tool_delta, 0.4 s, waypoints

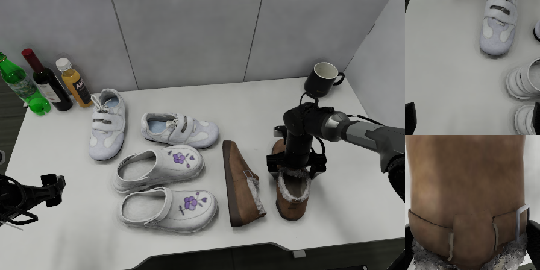R 251 649 282, 15 97 -18, 98 -16 -7, 91. L -329 461 173, -12 79 60, 98 -1 21, 101. Camera 712, 0 84 54, 100 0 0

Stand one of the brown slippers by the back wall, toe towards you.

R492508461504507501459 L500500500
